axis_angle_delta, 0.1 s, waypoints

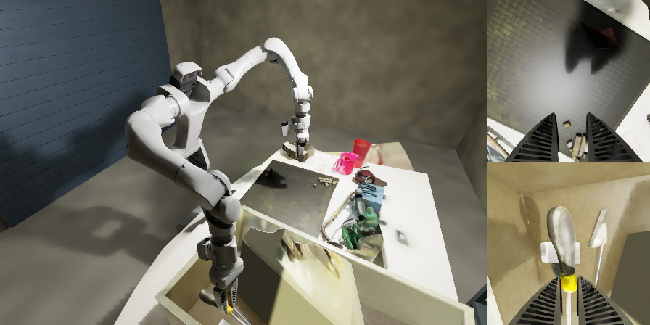R 419 -533 121, 19 -23 -95, 10 97 -21, 22. L 326 246 194, 8 5 -100, -54 84 0, 41. Base. Camera 658 -818 900, -44 70 -56, 84 54 0

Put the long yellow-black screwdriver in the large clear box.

right position: 0.5 -0.5 -6.6; rotation: 0.16 0.91 -0.39 1.1; gripper: 0.0
left position: 0.0 0.0 0.0; rotation: 0.13 0.95 -0.29 0.3; gripper: 4.2
base: 0.0 0.1 0.0
